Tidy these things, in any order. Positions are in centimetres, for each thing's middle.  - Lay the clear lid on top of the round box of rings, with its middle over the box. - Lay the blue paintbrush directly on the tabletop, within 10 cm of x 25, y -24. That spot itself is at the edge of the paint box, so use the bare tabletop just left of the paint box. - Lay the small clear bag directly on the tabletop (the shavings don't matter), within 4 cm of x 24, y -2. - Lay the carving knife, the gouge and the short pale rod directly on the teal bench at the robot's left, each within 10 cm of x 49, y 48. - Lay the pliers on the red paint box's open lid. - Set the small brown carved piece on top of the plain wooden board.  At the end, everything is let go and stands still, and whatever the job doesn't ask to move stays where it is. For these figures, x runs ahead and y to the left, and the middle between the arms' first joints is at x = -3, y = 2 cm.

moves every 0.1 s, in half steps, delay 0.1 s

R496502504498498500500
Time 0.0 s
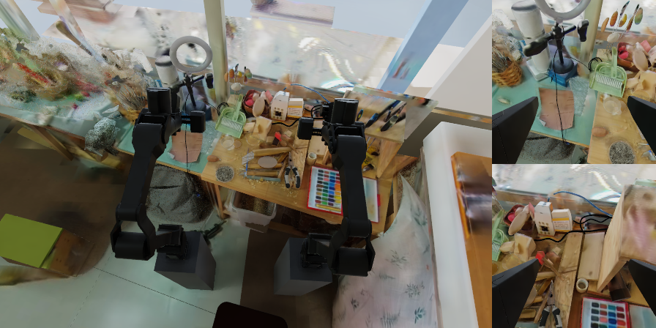C559 R564670390505563578600499495087 L449666395507564577599502490087

R483506515496490496500
R462512531489480493500
R441520543485470491500
R422526554481462487500
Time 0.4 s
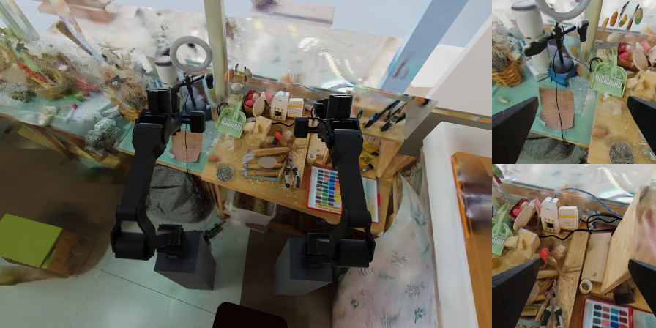C559 R559672395500567575600497504086 L449666395507564577599502490087

R402538560479454486500
R382550561477448484500
R368562556477442482500
R353574547476438480500
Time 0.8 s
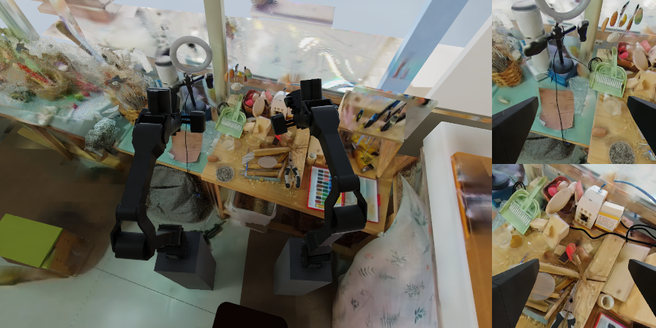C559 R537681406484578561592490537086 L449666395507564577599502490087

R344584532477436482500
R339594518477434482500
R340602500479434482500
R346606486481438481500
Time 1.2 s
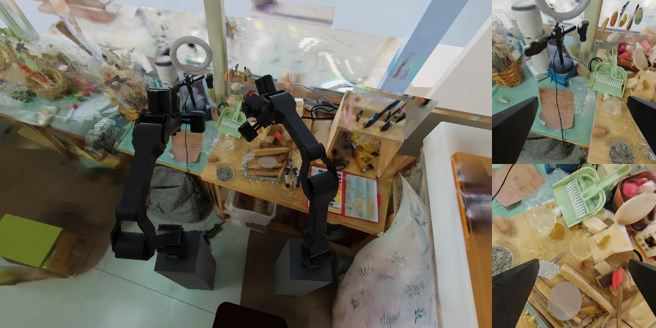C559 R505700410473589536565489575086 L449666395507564577599502490087

R358604473483442485500
R373596462485446487500
R392586456485454489500
R417574460489462491500
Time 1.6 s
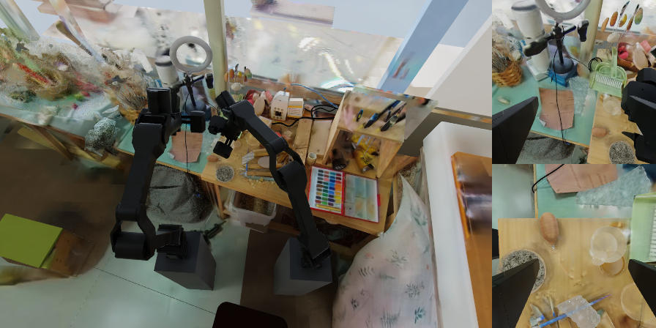C559 R478721403472595513529495596086 L449666395507564577599502490087

R441554466492472495500
R466532479496484496500
R487510493500494498500
hold
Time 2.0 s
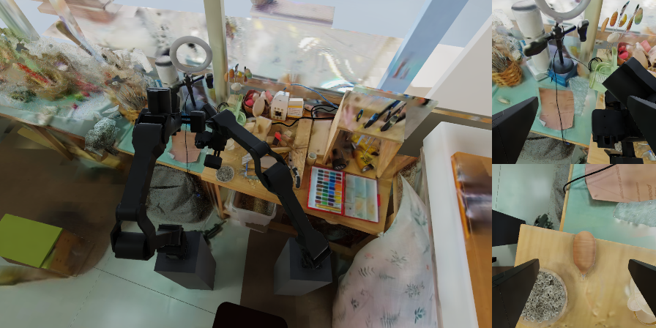C559 R467731396475597504512500599086 L449666395507564577599502490087

hold
hold
hold
R500502502500500500486
R498504500500500500486
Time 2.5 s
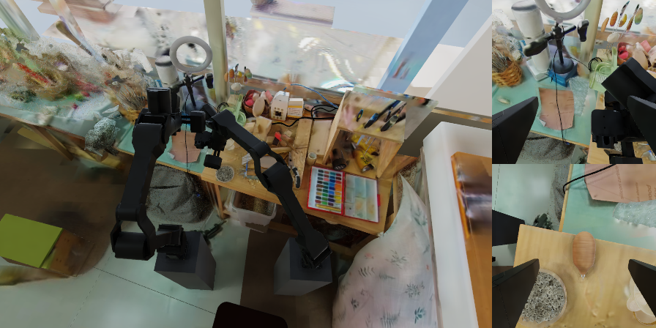C559 R467731396475597504512499599081 L449666395507564577599502490087

R498504504500500500482
R498506504500500500490
R500506502500502500481
R500506500500500500493
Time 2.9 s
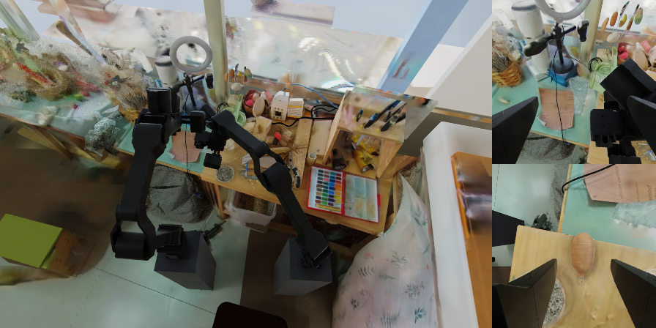C559 R467732397475597504512499599051 L449666395507564577599502490087

R498510502500500500487
R496512504
R494520502
R494526502
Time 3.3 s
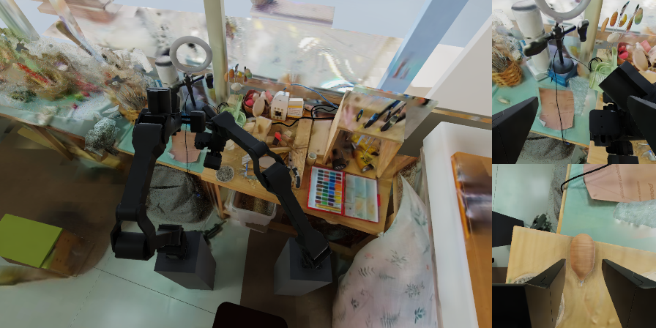C559 R467734397475597504512499599037 L449666395507564577599502490087

R492526503
R494524502
R494518502
R496516502
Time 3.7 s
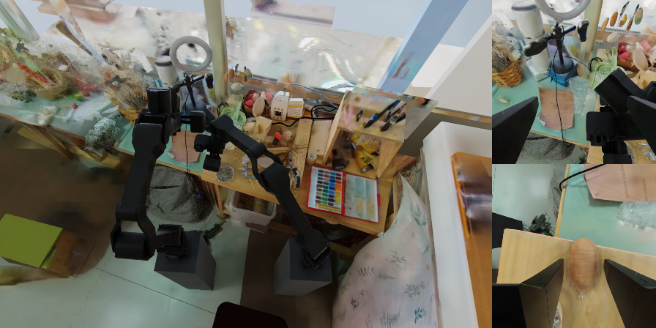C559 R466739398475597504512499599038 L449666395507564577599502490087

R498508500
hold
R500502500500500500462
R500500500500500500462
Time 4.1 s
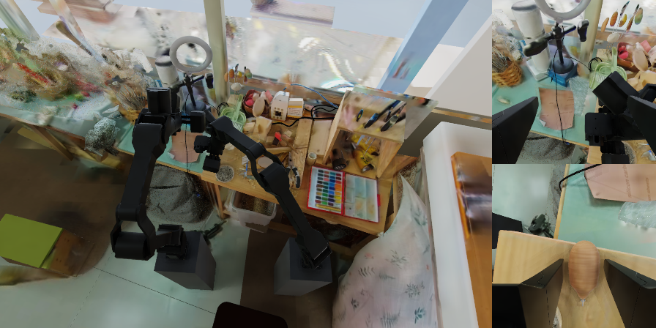C559 R465740398475597504512499599032 L449666395507564577599502490087

R500502500500500500475
R498500500500500500477
R500502500500500500477
R500498500500500500477
R502488500
R502476500
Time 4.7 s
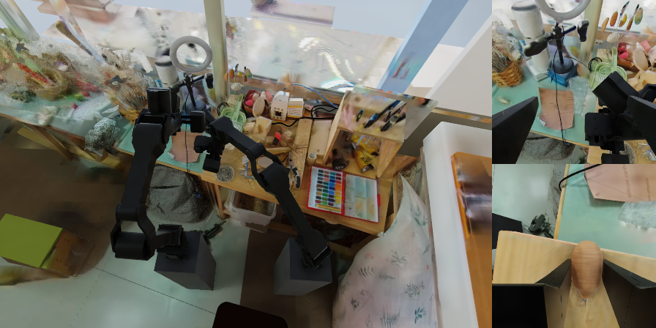C559 R465740398475597504512499599023 L449666395507564577599502490087

R500474500
R506478498
R512474495
R512478493
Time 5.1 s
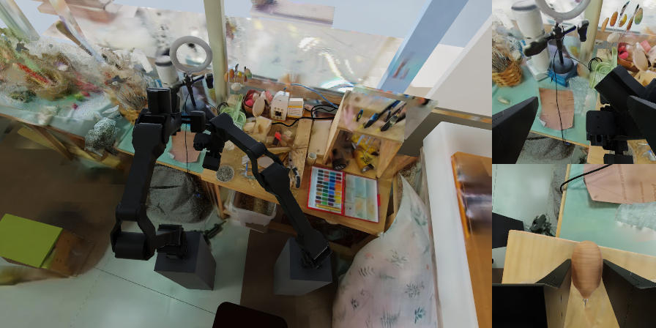C559 R466735397475597504512499599023 L449666395507564577599502490087

R514478493
R517480491
R515486493
R515484493
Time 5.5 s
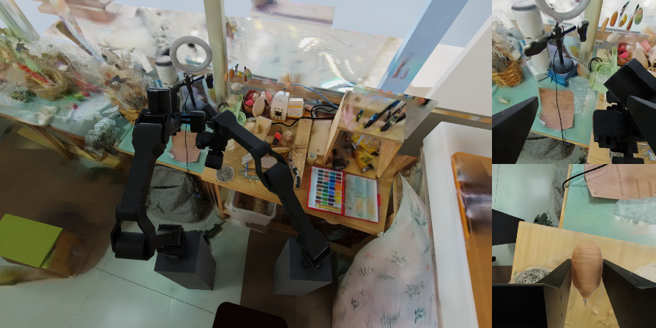C559 R469731396475597504513499599023 L449666395507564577599502490087

R517480491
R514482493
R514480493
R517482491
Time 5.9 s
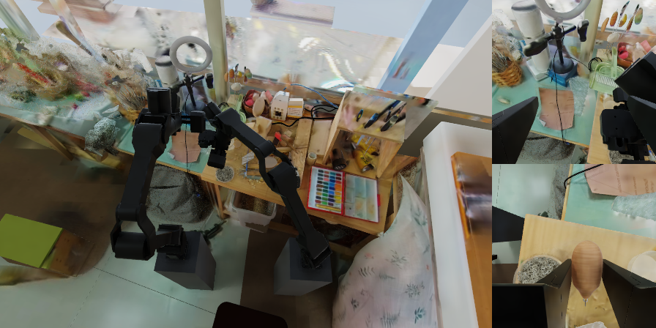C559 R472727395475597504513499599023 L449666395507564577599502490087

R514484493
R506490496
hold
hold
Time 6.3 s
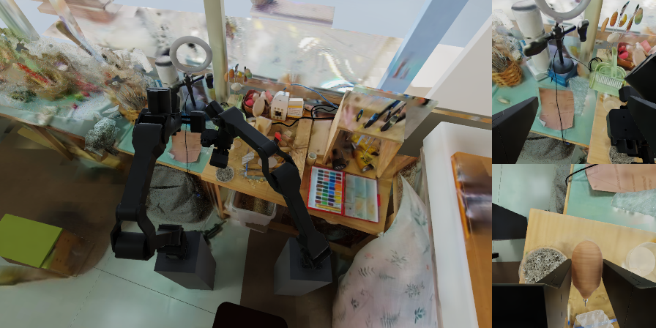C559 R474725394475597504513499599023 L449666395507564577599502490087

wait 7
R513500509502502498490
R553498534504504494490
R607494564507508487490
R661488584509510481490
R701486583506510475490
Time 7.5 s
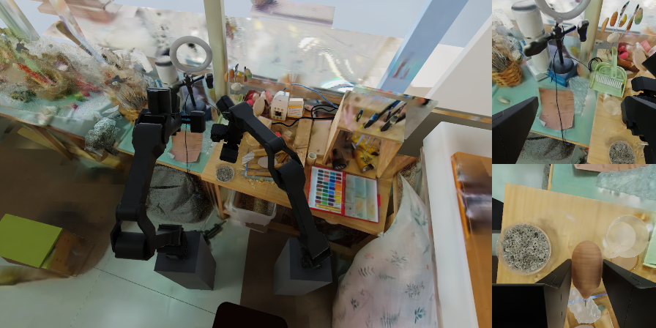C559 R488724402480598507516496599023 L449666395507564577599502490087

R730482569504512472490
R744480548502512470490
R741480524496510472490
R723480501492510475490
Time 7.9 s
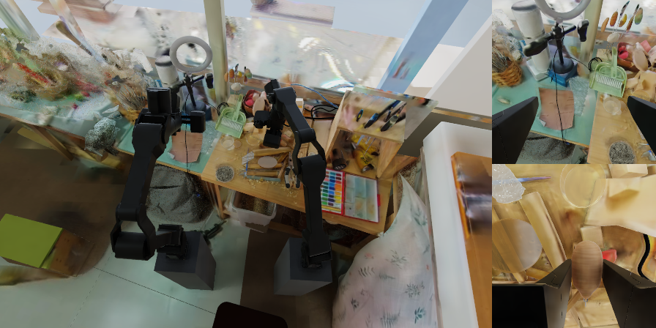C559 R534721415499599510522490597023 L449666395507564577599502490087

R689482484492508479490
R643486477493506485490
R585490482493504490490
R534496493
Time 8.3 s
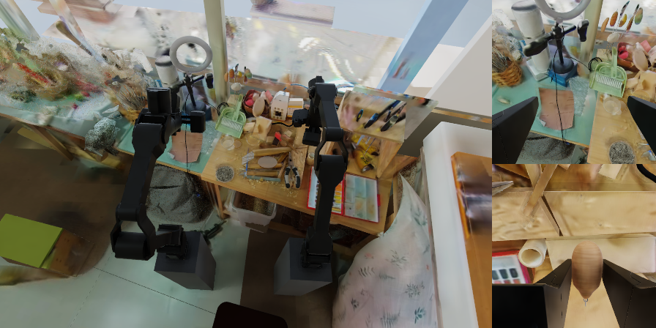C559 R570717413512599505525492596023 L449666395507564577599502490087

R506498500
hold
hold
hold
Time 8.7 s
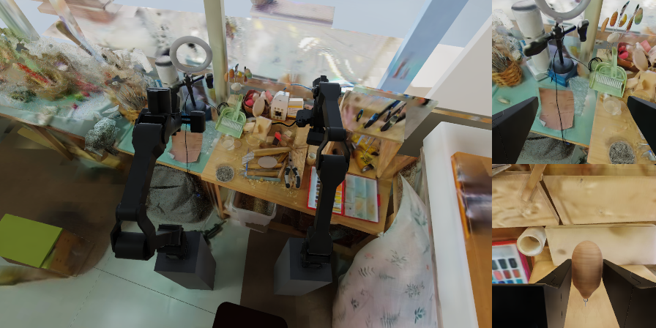C559 R572717412513599504525493597023 L449666395507564577599502490087

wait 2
R502510504
R506520506
R506526506
R506524506
R508522505
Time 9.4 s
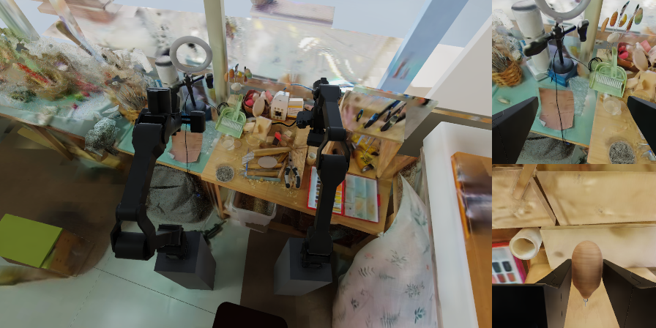C559 R573721413513599504526493596023 L449666395507564577599502490087

R508522505
R508526505
R508524505
R508524505
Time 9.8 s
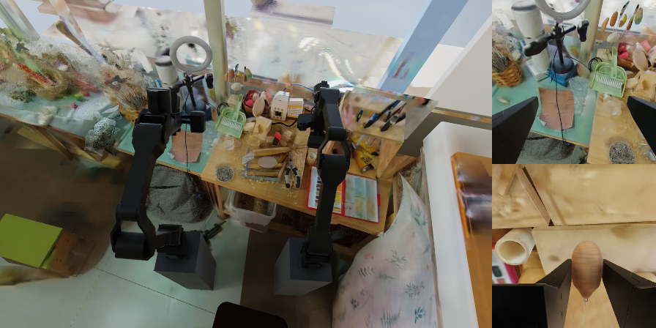C559 R575725414514599504525493596023 L449666395507564577599502490087

R506524506
R502524504
R502524502
R500520502
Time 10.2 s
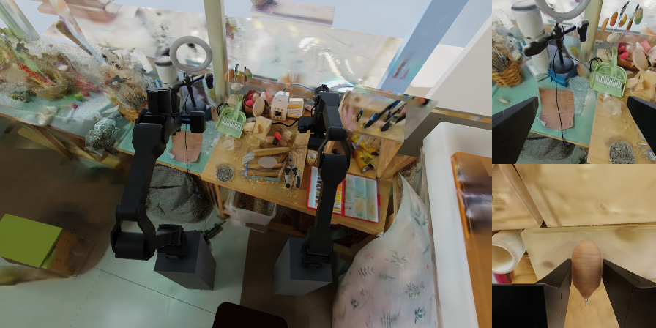C559 R576730415514599504526493596023 L449666395507564577599502490087

R500516500
R500508500
hold
R500500500500500500516
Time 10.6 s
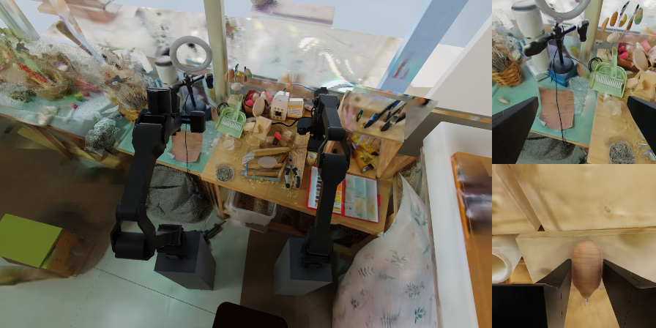C559 R576733415514599504525493596023 L449666395507564577599502490087

R498502498500500500516
R500502498500500500515
hold
hold
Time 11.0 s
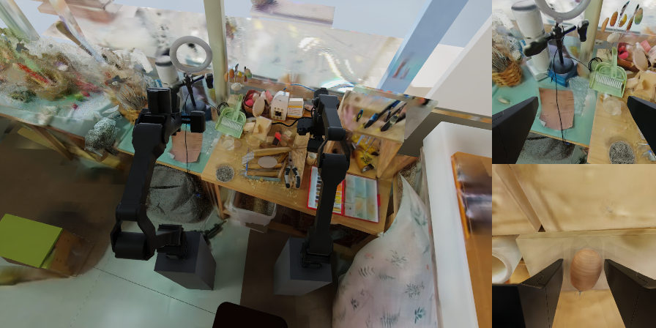C559 R576733415514599504525493596038 L449666395507564577599502490087

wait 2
R500488500
R500478498
R500472500
R496474496500500500510
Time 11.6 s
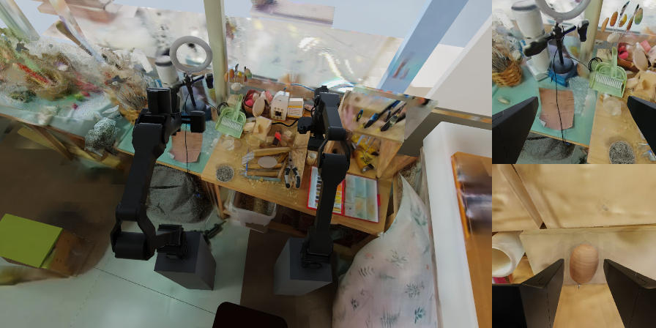C559 R576730415514599504525493596038 L449666395507564577599502490087

R491474493500500500510
R489474491
R487478489500500500510
R485480487500500500512
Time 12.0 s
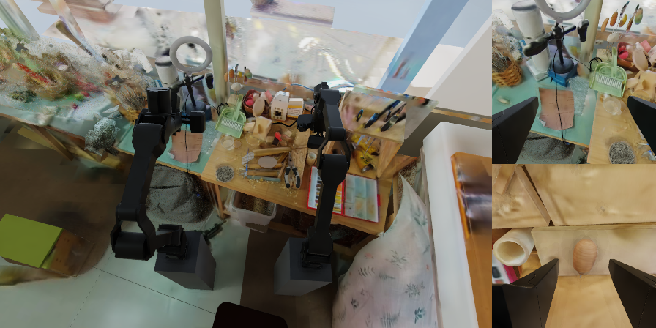C559 R574725414514599504525493597051 L449666395507564577599502490087

R487486491500500500506
R487488491500500500510
R485484487500500500511
R487486489500500500505
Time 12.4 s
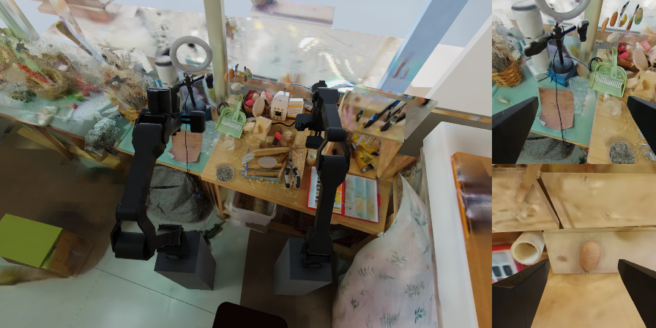C559 R571722412513599504525493597070 L449666395507564577599502490087

R494494494
hold
hold
hold
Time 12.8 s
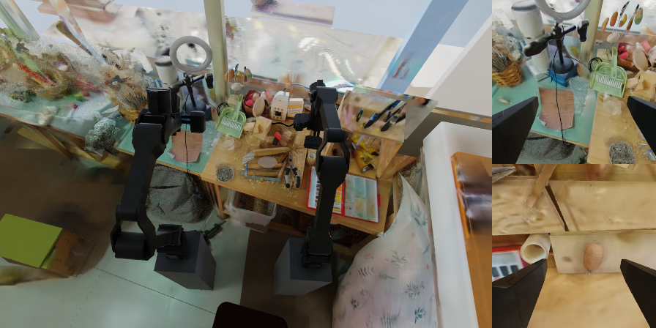C559 R570720411513599504524493597071 L449666395507564577599502490087

R500500500500502500500
R496498496502506502500
R491498491502512504500
R485500483502518504500
R478498480502524506500
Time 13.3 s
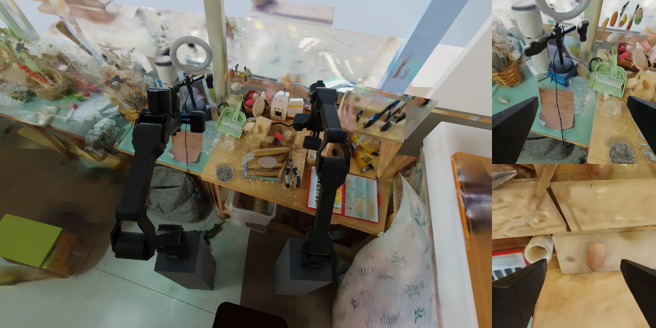C559 R569720409513599504530492595071 L449666395507564577599502490087

R474498476502530506500
R472498472503534508500
R471498466503536508500
R469500462503540508500
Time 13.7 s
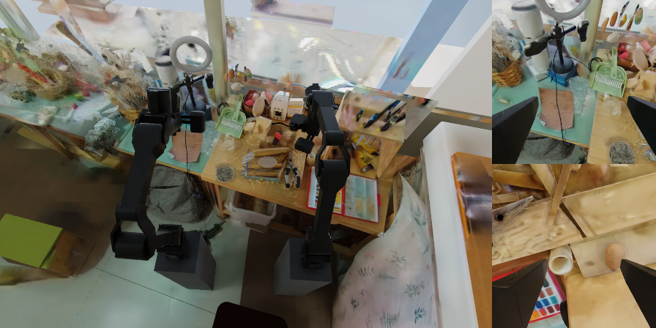C559 R564719404510599503550492586071 L449666395507564577599502490087

R467500458503542508500
R467500456501544508500
R466502454501544510500
R466504452501546510500
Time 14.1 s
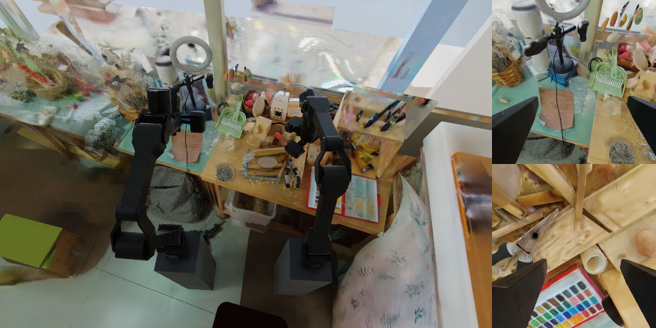C559 R558719396506600502573494568071 L449666395507564577599502490087

R470506448501546508500
R472506450500546506500
R472506452498544506500
R474506454499542508500
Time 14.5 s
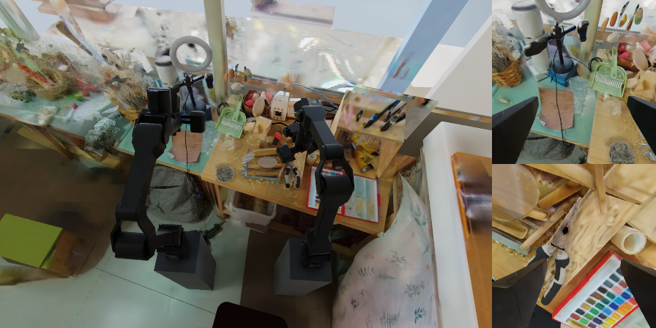C559 R552720386503600501591497542071 L449666395507564577599502490087

R478508454498538506500
R481508457498536506500
R483508461498532504500
R487506467498528504500
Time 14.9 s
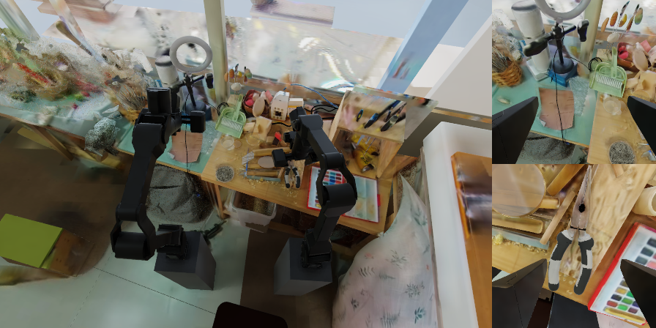C559 R547721377499600500599501516071 L449666395507564577599502490087

R490506473498522502500
R492504481498516502500
R495504488500508502500
R498502494
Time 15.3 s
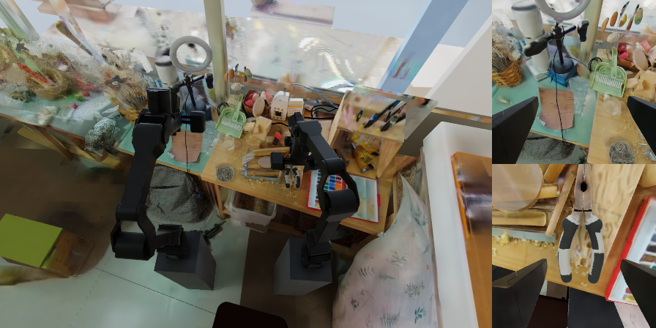C559 R546722373498600499600502502071 L449666395507564577599502490087

hold
hold
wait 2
R500510502
R500522506
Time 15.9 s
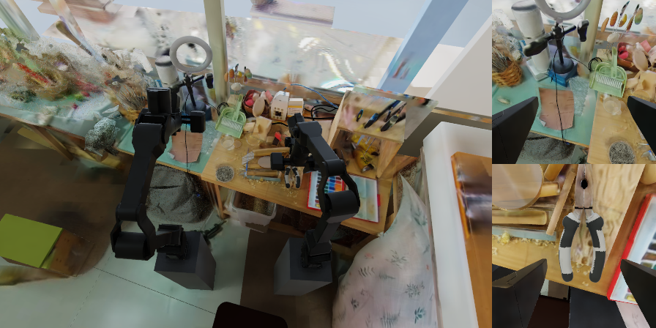C559 R546722372498600500600502502071 L449666395507564577599502490087

R500530506
R500530506
R500528502
R500530500
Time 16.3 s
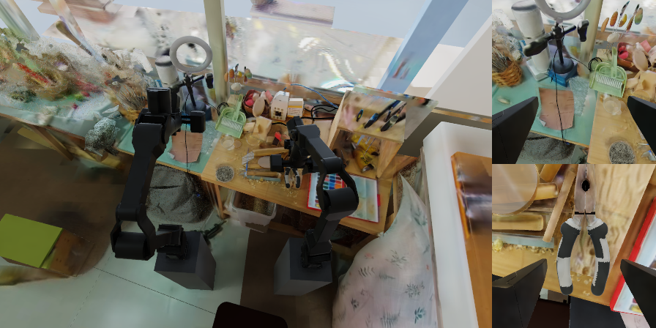C559 R546727373498600500600502502071 L449666395507564577599502490087

R500524500
R500518500
R500508500
hold
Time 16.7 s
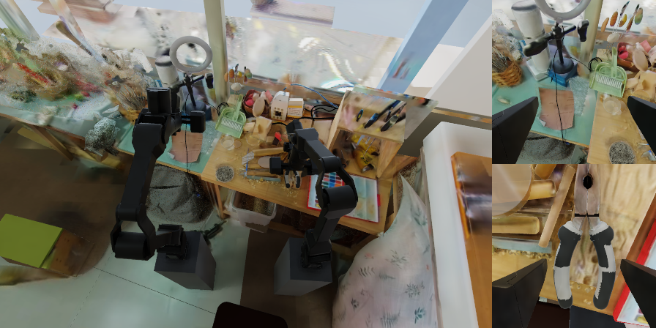C559 R546731373498600500600502502071 L449666395507564577599502490087

R500500500500502498460
R500500500500502498460
R500500500500500500460
R502500500500500500460
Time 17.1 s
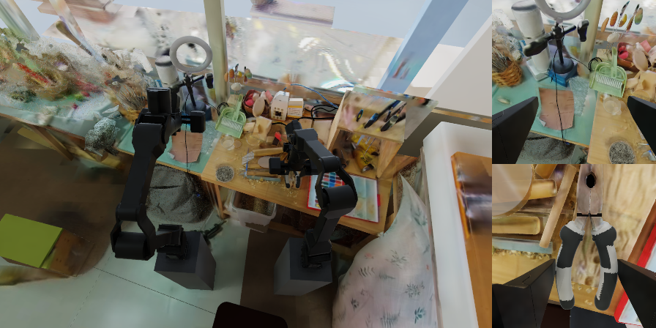C559 R545732373498600500600502501054 L449666395507564577599502490087

R500500500500500500460
R500500500500500500460
R500488500
R500476498
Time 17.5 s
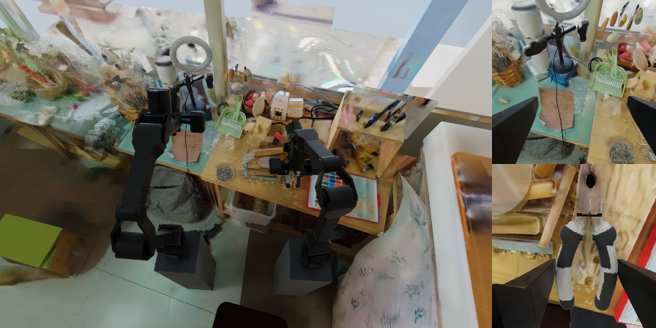C559 R545731373497600500600503501054 L449666395507564577599502490087

R500476500
R502478494502500500490
R501478486504500500490
R503482486
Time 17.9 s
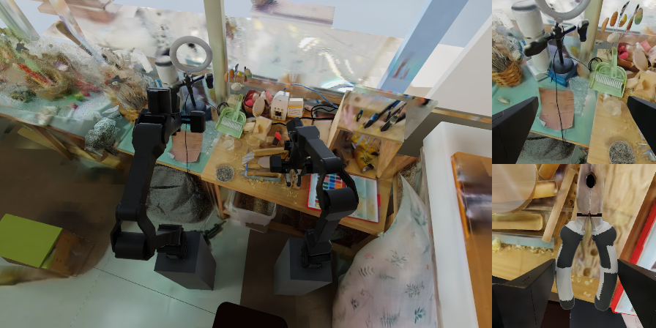C559 R546727372498600500600502501054 L449666395507564577599502490087

R503488486504502500490
R503490486506502500490
R503492484
R501492486504502502490
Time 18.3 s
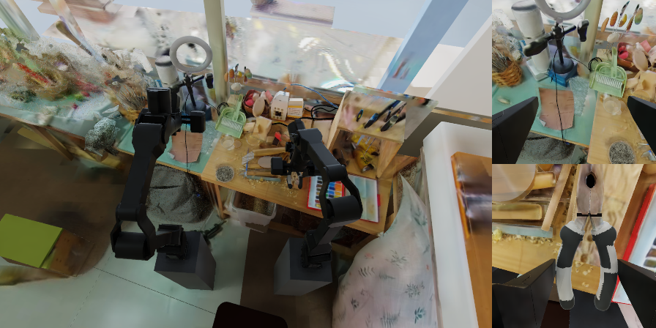C559 R546724369498600502600502501054 L449666395507564577599502490087

R501490488
R501492488504502500490
R501494490
R501494490
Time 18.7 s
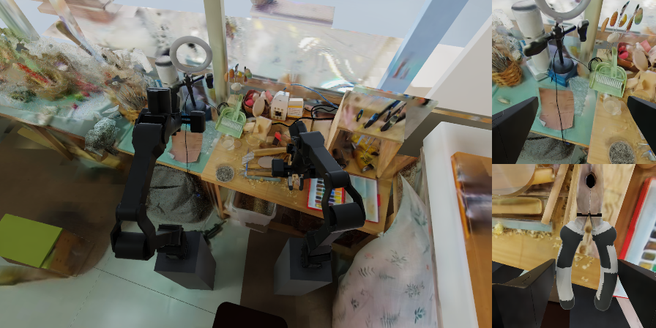C559 R546723367498600505600502500054 L449666395507564577599502490087

R501494492
R501494490502500502490
R501494492
R501496492504502500490
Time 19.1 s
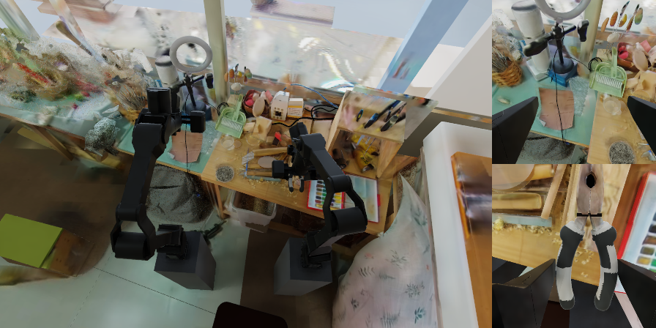C559 R547722365498600506600502499054 L449666395507564577599502490087

R502494494
R501496492
R501496492
R499494492502500500490
